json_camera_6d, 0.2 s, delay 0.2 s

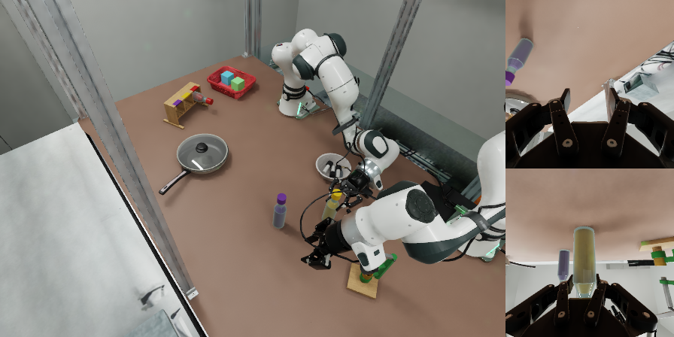R 318 142 1175, -74 67 -11, 62 60 -51, 51. L 152 229 831, -49 45 75, -29 72 -63, 59. Camera 1100, 0 -65 -76
{"right": {"position": [0.318, 0.142, 1.175], "rotation": [0.274, 0.448, 0.851, 0.618, 0.597, -0.512], "gripper": 0.051}, "left": {"position": [0.152, 0.229, 0.831], "rotation": [0.823, 0.522, 0.225, -0.288, 0.724, -0.627], "gripper": 0.059}}

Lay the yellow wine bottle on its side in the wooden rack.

{"right": {"position": [0.318, 0.106, 1.135], "rotation": [0.271, 0.452, 0.850, 0.614, 0.598, -0.514], "gripper": 0.010}, "left": {"position": [0.152, 0.229, 0.831], "rotation": [0.823, 0.522, 0.225, -0.287, 0.724, -0.628], "gripper": 0.058}}
